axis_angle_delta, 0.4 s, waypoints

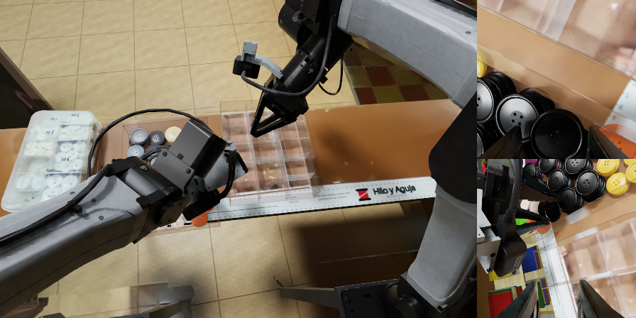R 318 -47 143, -34 59 -73, 79 -23 -56, 29. L 258 66 40, 39 -19 -90, -86 -43 -28, 45. Camera 68 40 558, 41 -10 -91, -12 -99 5

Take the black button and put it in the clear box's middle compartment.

right position: 0.0 0.0 0.0; rotation: -0.89 0.20 0.41 0.1; gripper: 2.8
left position: 0.0 0.0 -0.1; rotation: 0.15 0.66 0.74 0.2; gripper: 2.8
